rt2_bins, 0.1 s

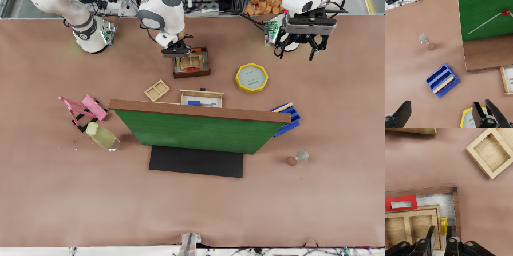R 154 -58 75, -1 0 -100, 3 -100 0, 17. L 389 366 389, 36 7 -93, -22 -96 -16, 85. Camera 870 30 1042, -34 -1 -94, 0 100 -2

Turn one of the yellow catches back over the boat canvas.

0 128 128 126 128 128 128 204 128 128 128 128 128 128 0
